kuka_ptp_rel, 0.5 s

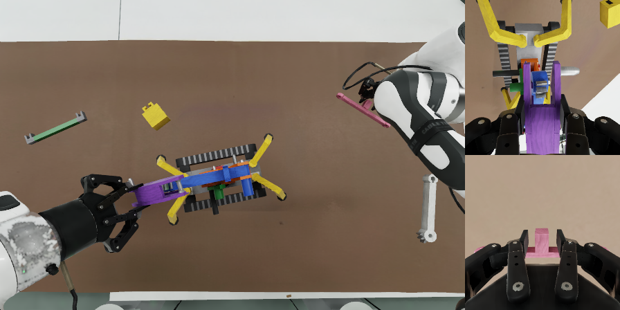R joints 0 38 -5 -85 3 123 31, 710 -437 20, 0 -1 -100, -56 -83 1, 42. L joints -4 -34 -20 -144 -41 132 -100, 435 181 272, 30 -44 -85, 94 29 18, 38. Camera 462 0 748, 11 0 -99, 0 -100 0

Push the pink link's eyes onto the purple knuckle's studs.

R: PTP_REL {A1 -0.05, A2 0.06, A3 0.05, A4 0.06, A5 -0.03, A6 -0.01, A7 0.00}
L: GRIP(0.4)
